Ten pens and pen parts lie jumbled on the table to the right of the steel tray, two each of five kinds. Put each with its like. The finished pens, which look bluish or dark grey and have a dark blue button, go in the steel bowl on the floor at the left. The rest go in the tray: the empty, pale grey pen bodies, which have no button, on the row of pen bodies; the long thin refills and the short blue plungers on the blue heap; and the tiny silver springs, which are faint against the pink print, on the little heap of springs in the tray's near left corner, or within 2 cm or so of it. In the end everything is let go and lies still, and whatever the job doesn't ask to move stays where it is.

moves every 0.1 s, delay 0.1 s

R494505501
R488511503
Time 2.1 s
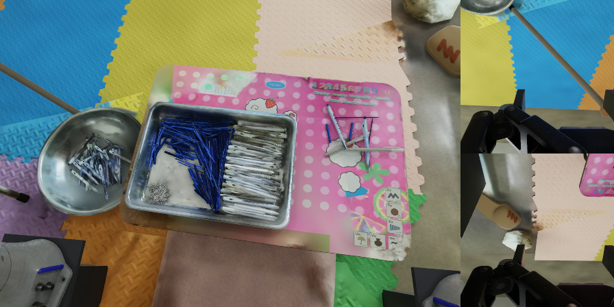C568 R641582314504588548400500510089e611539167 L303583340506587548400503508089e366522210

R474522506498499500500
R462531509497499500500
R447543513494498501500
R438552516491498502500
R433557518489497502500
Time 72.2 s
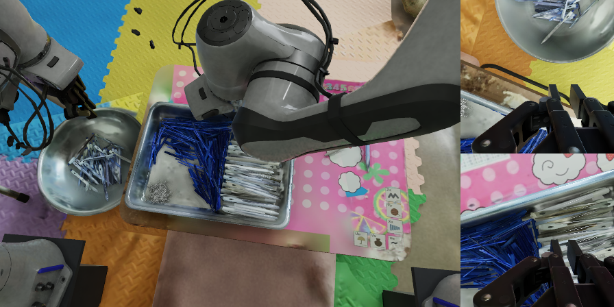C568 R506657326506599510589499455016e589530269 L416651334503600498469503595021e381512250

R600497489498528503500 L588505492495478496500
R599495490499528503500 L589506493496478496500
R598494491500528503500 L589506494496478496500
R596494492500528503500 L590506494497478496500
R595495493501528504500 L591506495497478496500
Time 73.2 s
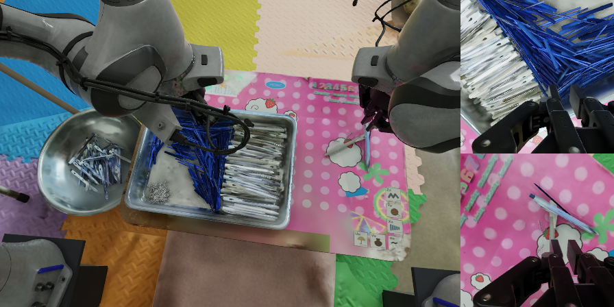C568 R579657325506600500539497408016e610514245 L484653325514599497426513566021e404518266

R589496498502525504500 L593506500499478495500
R588497499502525504500 L593506501499478495500
R586497499502524504500 L592506502500478495500
R578498500502521504500 L592506505501478496500
R571499501502517503500 L592505507501478496500
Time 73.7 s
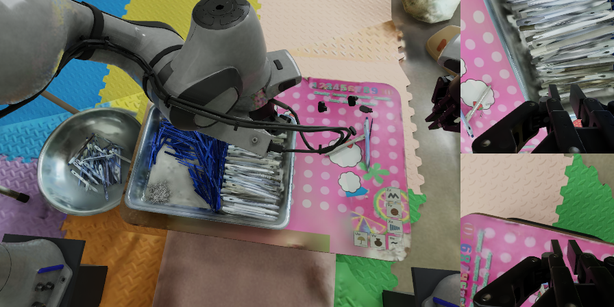C568 R614656325503600498506498400016e616513239 L518654319521598499412519543021e420526271

R557499501502511503500 L593505508502478496500
R547499502502507502500 L594505508502479496500
R534499503502503502500 L591506508502480497500
R524500505 L590508509502480498500
R514500506 L582514512502484499500
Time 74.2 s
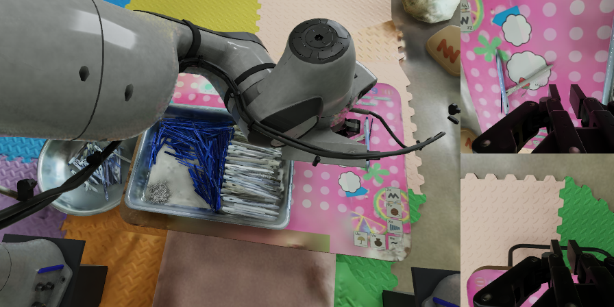C568 R635656324501600499492499400016e620513239 L552656315527596506405525519021e438541270

R507500507 L576519515503487499500
R503500507 L562527518503491500500
R502500507 L551533521503494500500
R502501506 L537533523502496500500
R502501504 L527530523502498500500
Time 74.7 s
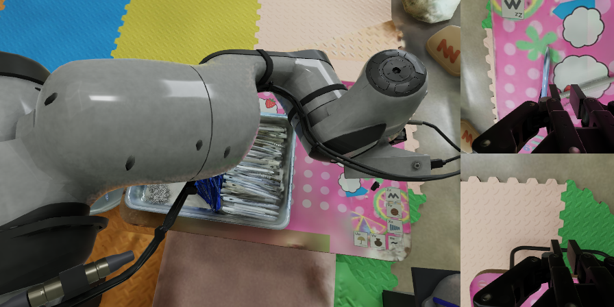C568 R637656325501600500492500400016e620513239 L575665314527596510404526506021e453562268

R502502502 L518522522
R501502501 L513513520
L508503518
L504497517
L501493516
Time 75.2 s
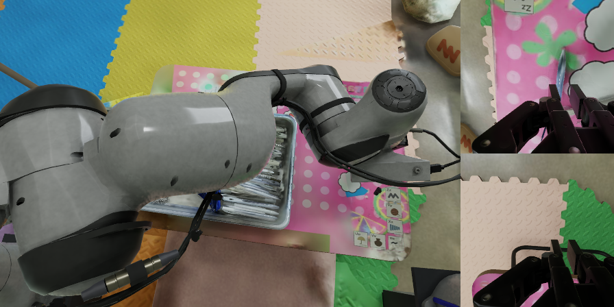C568 R637656325500600500492500400016e620513240 L581675316527596511404526506021e457576270

L500492516
L498492516
L498493515
L498495513
L499497509
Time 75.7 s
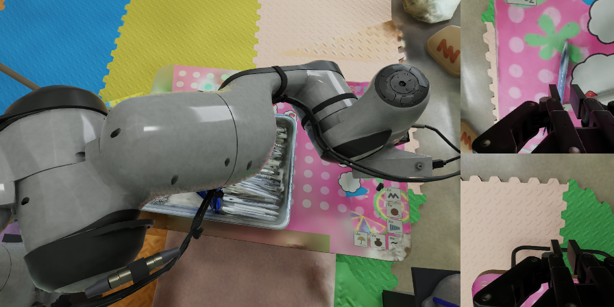C568 R637656325500600500492500400016e620513240 L581674318527596512404526506021e457577270

L500499504
hold
L500501498
L500501498
hold
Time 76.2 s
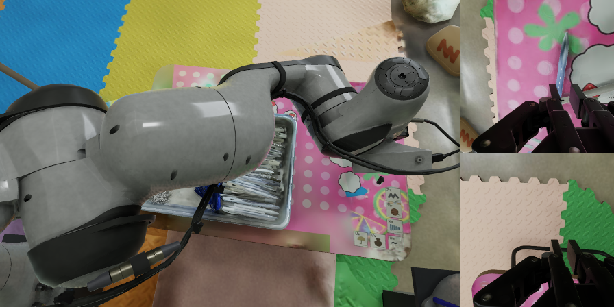C568 R637656325500600500492500400016e620513240 L581673320526596512404526505021e457577271

L500499498
L500499498
hold
hold
hold
hold
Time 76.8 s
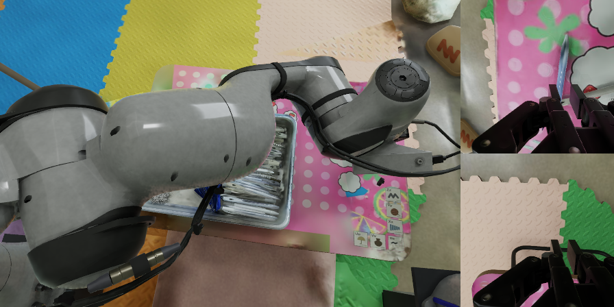C568 R637656325500600500492500400016e620513240 L581673320526596512404526505021e457578271

hold
L500504500500501500505
L501508499500502500505
L502510499
L503512499
L504513500
L506512500
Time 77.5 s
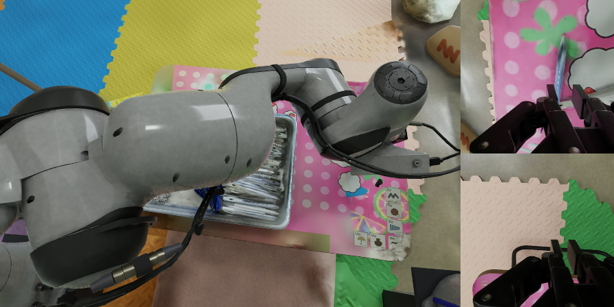C568 R637656326500600500492500400016e620513240 L580675320526596512403525506026e458578271

L507511501
L507511501
L507508501
L506506501
L505503501
